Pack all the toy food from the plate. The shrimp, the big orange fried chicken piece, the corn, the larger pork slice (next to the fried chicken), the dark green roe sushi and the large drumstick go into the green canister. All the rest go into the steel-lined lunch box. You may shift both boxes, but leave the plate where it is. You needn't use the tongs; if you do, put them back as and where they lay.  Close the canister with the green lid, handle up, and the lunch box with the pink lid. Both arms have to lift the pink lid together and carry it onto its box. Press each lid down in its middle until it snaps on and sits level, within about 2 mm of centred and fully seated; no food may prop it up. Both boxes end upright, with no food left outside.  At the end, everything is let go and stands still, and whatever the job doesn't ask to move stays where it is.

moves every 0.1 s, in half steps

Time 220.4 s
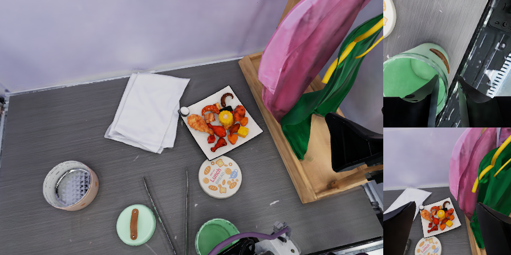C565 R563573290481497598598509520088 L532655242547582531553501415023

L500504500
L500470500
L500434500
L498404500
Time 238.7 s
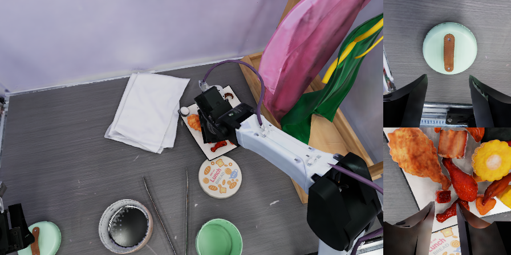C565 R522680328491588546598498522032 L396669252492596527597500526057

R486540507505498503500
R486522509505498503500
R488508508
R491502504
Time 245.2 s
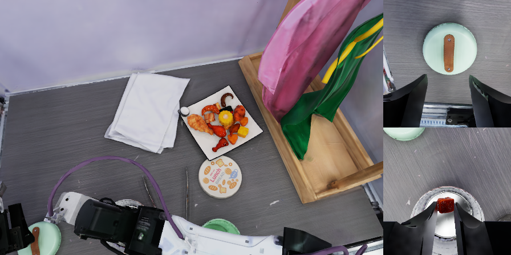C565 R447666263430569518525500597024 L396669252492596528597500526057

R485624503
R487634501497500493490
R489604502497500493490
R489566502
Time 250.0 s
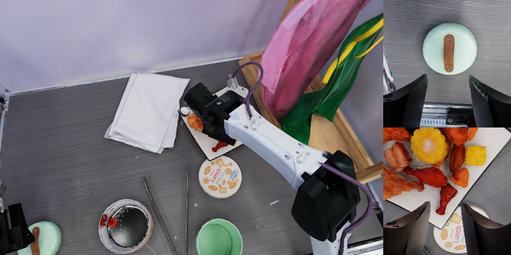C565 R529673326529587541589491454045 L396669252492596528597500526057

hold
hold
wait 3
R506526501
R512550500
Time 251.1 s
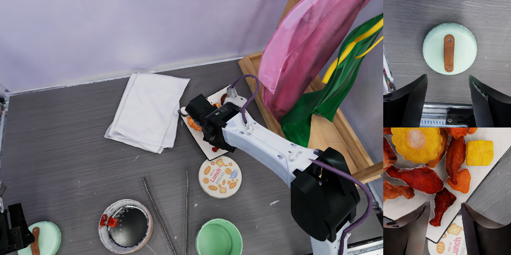C565 R530683324530587540589490455045 L396669252492596528597500526057

R502522511
R507520506
R509518498
R509514498
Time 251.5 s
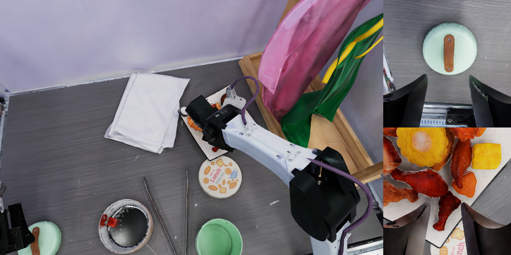C565 R529684325529586542589492455045 L396669252492596528597500526057

R507508497
R504506499
R503504496
R501504496
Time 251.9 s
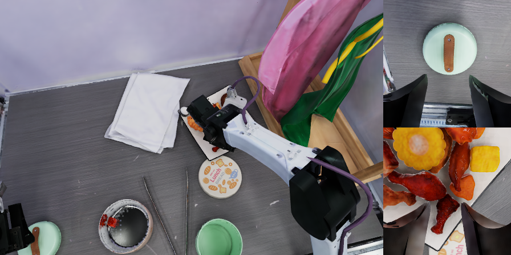C565 R530685326529586542589492455045 L396669252492596528597500526057

R499502496498500502460
R499502496498500502460
R499500496498500502467
R499500496498500502470
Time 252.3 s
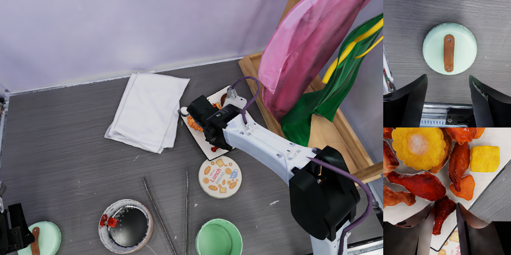C565 R530685326529586542589492455030 L396669252492596528597500526057

R499500496498500502471
R499500496498500502471
R498450498500500502490
R496400499
R463384482509488504490
R426378472521476506490
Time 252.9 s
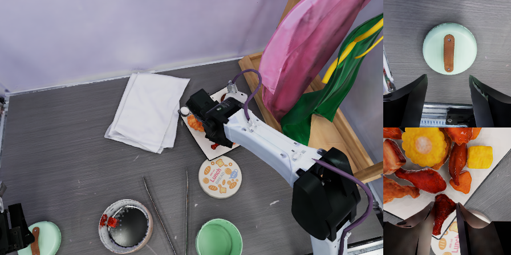C565 R529678325528587541589492456030 L396669252492596528597500526057

R396400440527464508490
R366410419531452506490
R361420410535448507490
R364424419537450508490
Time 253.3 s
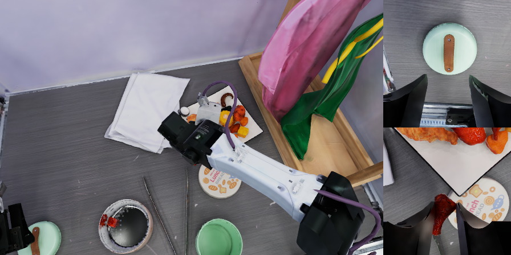C565 R510671310514584552598497480030 L396669252492596528597500526057

R362428429541452510490
R354430435543454511490
R351432432542452513490
R351434428542452515490
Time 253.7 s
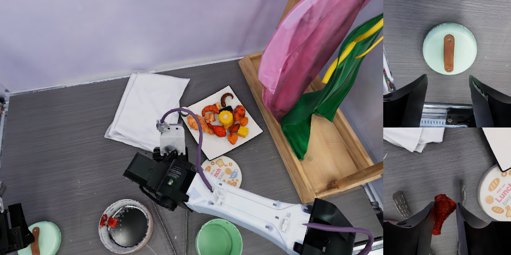C565 R489668295496578562600500507030 L396669252492596528597500526057

R347438428540452514490
R344442427540452516490
R340450424540452516490
R341456420538452516490
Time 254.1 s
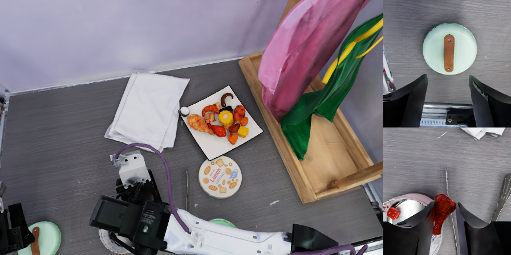C565 R469666280476570567594500534030 L396669252492596528597500526057

R364466425532460513490
R383474433526466512490
R422470461520482512490
R449462488516492513490
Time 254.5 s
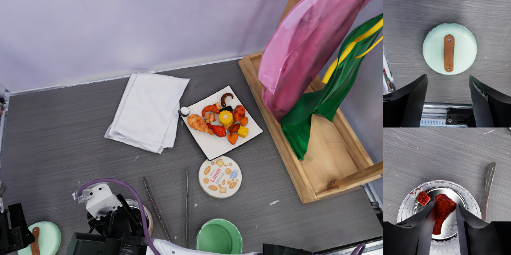C565 R456670269464566565586496551030 L396669252492596528597500526057

R466454505513500515490
R469448510513502517490
R472448508513504517490
R472450508513504517490
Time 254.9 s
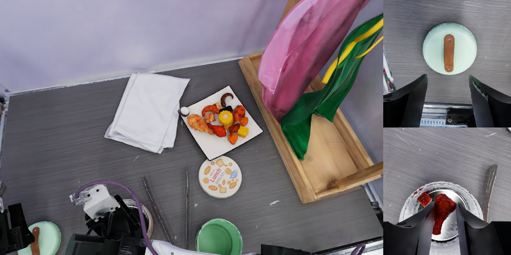C565 R455669269463565566585496552030 L396669252492596528597500526057

R474454507509504514490
R482470500506502509490
R491484496
R499502494
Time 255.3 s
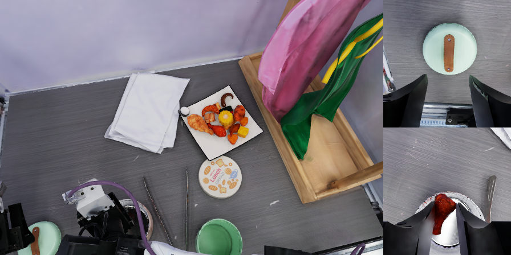C565 R452663270460559570587500550030 L396669252492596528597500526057

R503508495
R505508497
R504508499
R504508499
R504508499
R504508499
R504508499
R504506499
R504508499
R504506499
R504508499
R504508499
R504506499
R504506499
R504506499
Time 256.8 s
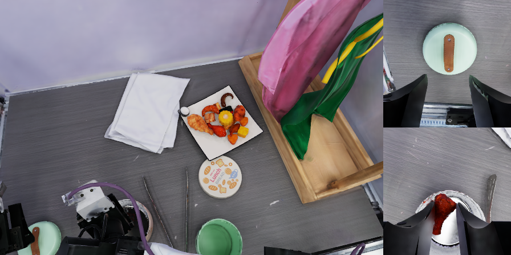C565 R452663270460559570586499550030 L396669252492596528597500526057

R502504498
hold
hold
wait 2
R498522502
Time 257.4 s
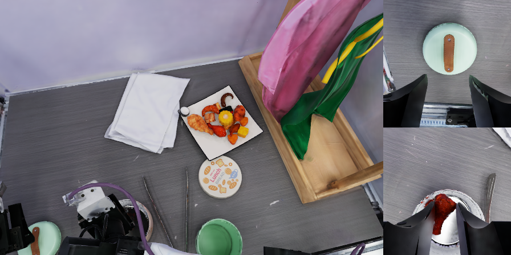C565 R452664270461560570586498550030 L396669252492596528597500526057

R500546502
R497568504
R489574504
R478570506500500508490
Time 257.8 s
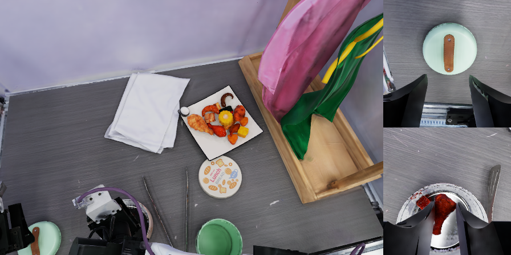C565 R455673269463562569586495550030 L396669252492596528597500526057

R476566507502500511490
R476540509501500513490
R478516508501500513490
R478494508501500513490
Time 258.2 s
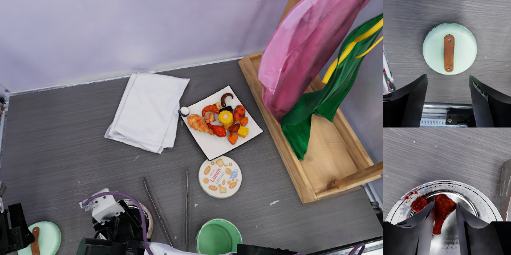C565 R454683269463562569586495551030 L396669252492596528597500526057

R480486508502500511490
R484490507502500509490
R486490507500500508490
R489492506501500506514
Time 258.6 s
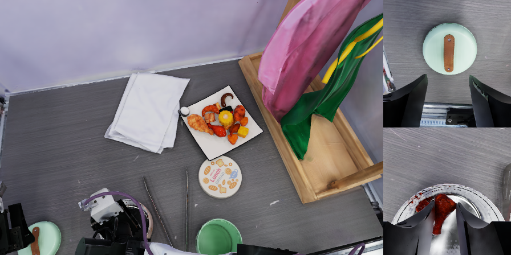C565 R452682270461560569586498551030 L396669252492596528597500526057

R493494505501500504511
R495496503500500502510
hold
hold
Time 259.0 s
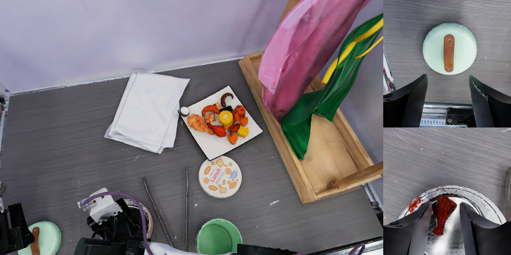C565 R451682270460560569586499551041 L396669252492596528597500526057

hold
R504456499
R506414499
R509378498
R508350500500500500500
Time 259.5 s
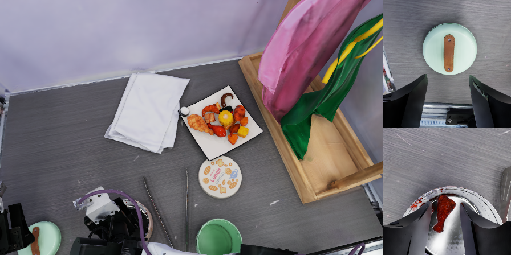C565 R451677269461561569586497551041 L396669252492596528597500526057

R504342499501498504500
R502348498503496507500
R529384520505488507500
R553414542507482506500
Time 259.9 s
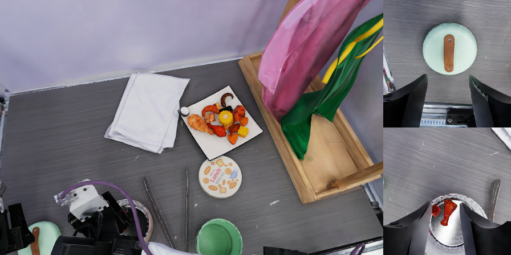C565 R450660270457559568584499554041 L396669252492596528597500526057

R595438573508478502500
R613442597510478502500
R619446604511476504500
R614448599513472505500
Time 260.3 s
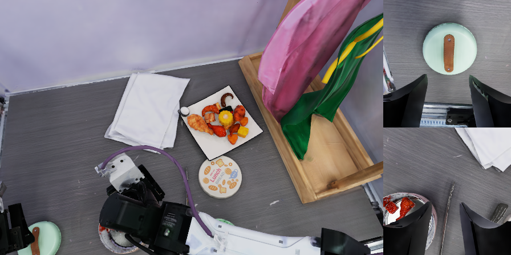C565 R471658286456561566580494559041 L396669252492596528597500526057

R609458594515468505500
R606468591515468505500
R606482591516466503500
R604490591516466503500
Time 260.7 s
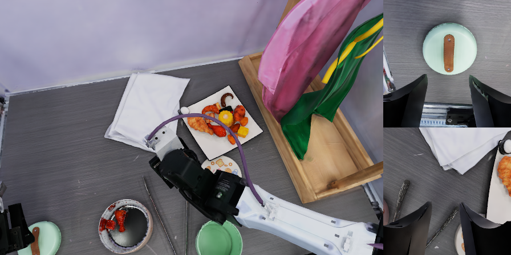C565 R490658300452560564575490565041 L396669252492596528597500526057

R602508588514466501500
R600524588514466501500
R601530586514466501500
R603530585514468501500
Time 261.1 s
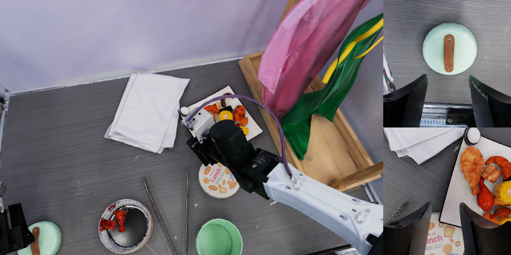C565 R514667318450561561569486571041 L396669252492596528597500526057

R596526579512478500500
R589530572508486500500
R549528539504488501500
R518520512500488500500
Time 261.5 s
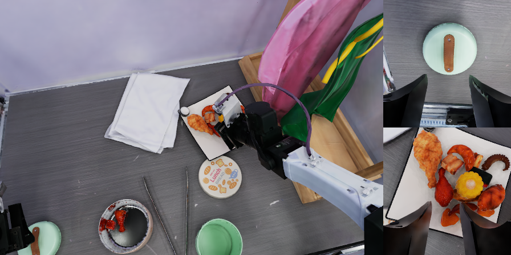C565 R530671330450560562568483571041 L396669252492596528597500526057

R491506494502488502500
R482498490501488504500
R485498493501492504500
R487498493501494504500
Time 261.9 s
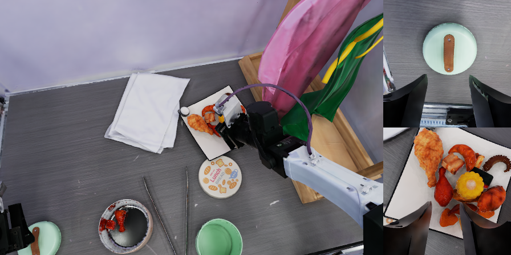C565 R530671330448560561565483574041 L396669252492596528597500526057

R489498494501494504500
R491500494
R493502494
R496500497
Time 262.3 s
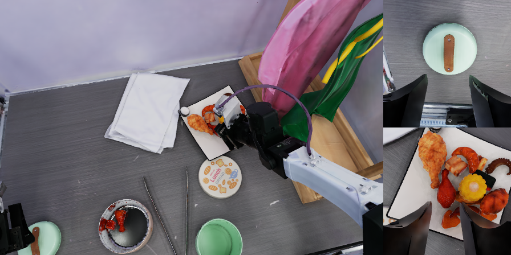C565 R529671330446559560564483575041 L396669252492596528597500526057

hold
hold
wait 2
R496522507500512500500
R490546516500522498500
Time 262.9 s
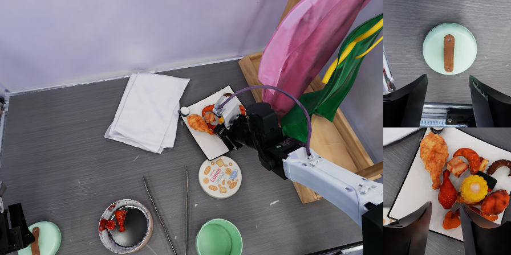C565 R528672329445558560564483575041 L396669252492596528597500526057

R491570525500522498500
R498582530498520498500
R508554528500516500500
R511520527504512503500
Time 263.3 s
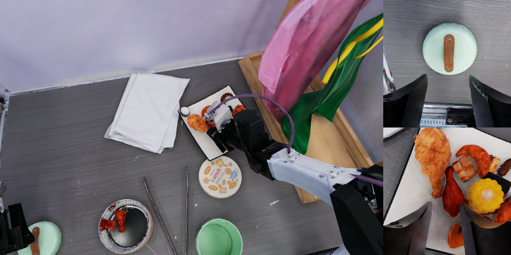C565 R525682332448558563567482572041 L396669252492596528597500526057

R514512511498510502500
R515512507496510499500
R515514505496510499500
R517514506496510499500
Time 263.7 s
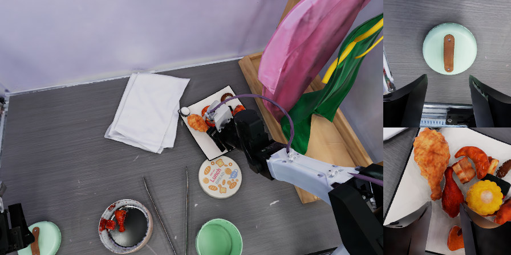C565 R525682333448558563568482572041 L396669252492596528597500526057

R515514505496508499500
R512512500494506499500
R509512498495504497500
R509512498495502497500
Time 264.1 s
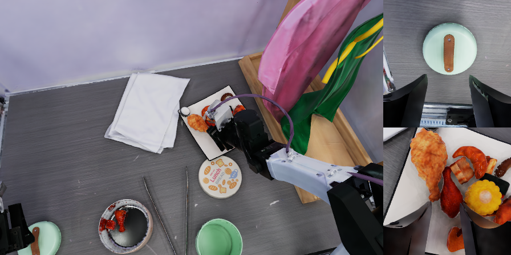C565 R525682333449557565569483570041 L396669252492596528597500526057

R509512498495502497460
R507510495496502497460
R502512490494498499473
R498506489
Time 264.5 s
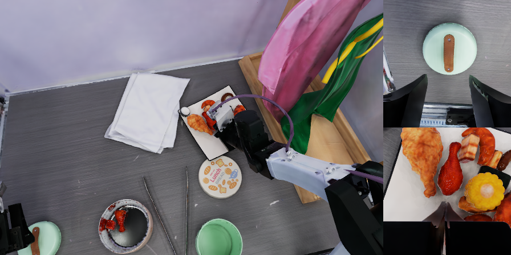C565 R527685333452560564571483569000 L396669252492596528597500526057

R494490499
R491484502
R497444487502498500500
R504406470498498498500
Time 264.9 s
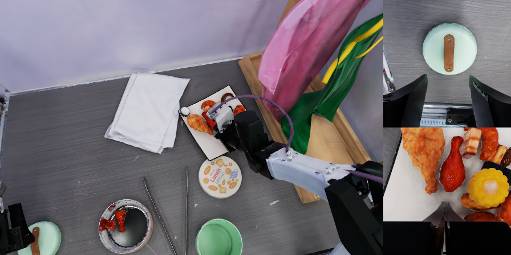C565 R528685331453563562570484569000 L396669252492596528597500526057

R513372448491496492500
R516346434490494490500
R511336417481488482500
R511346396471482472500
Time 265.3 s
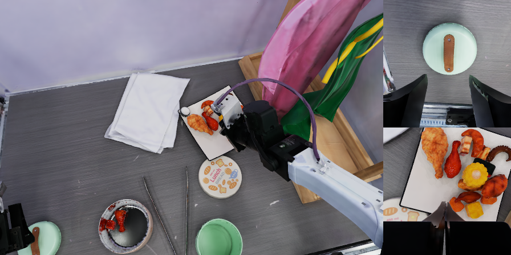C565 R530663323454567558568486572000 L396669252492596528597500526057

R511360386463480464500
R515370378459478459500
R518384363461480459500
R519396351464480458500
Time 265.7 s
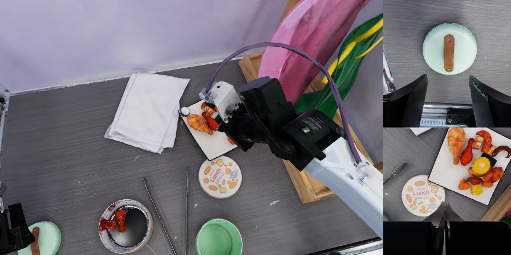C565 R527639310456579544559488580000 L396669252492596528597500526057

R516426334467482461500
R516442326471484463500
R512478321468488465500
R512492321468490465500
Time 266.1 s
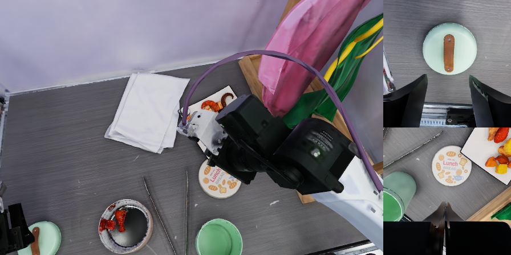C565 R524631285465590525546493589000 L396669252492596528597500526057

R510492322472490468500
R509484326475490470500
R503484345481486476500
R499488367486484479500
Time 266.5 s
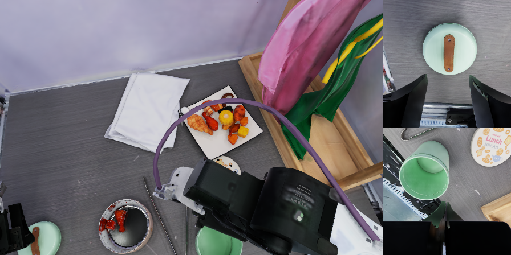C565 R521631258476597509534500594000 L396669252492596528597500526057

R504494419491492484500
R508496461496498489500
R510494492499504494500
R506492499
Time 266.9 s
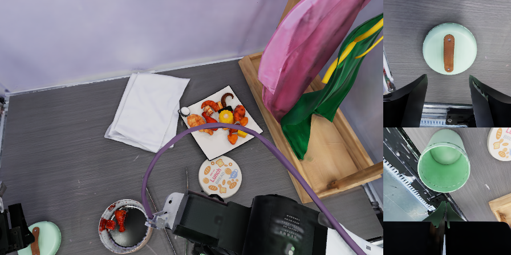C565 R521632250480598505531501595000 L396669252492596528597500526057

R505492503
R505492503
R504492503
R504496503
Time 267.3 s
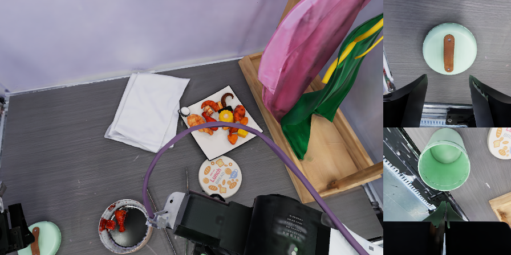C565 R522631250481598505532501595000 L396669252492596528597500526057

R503498505
R501500504
hold
hold
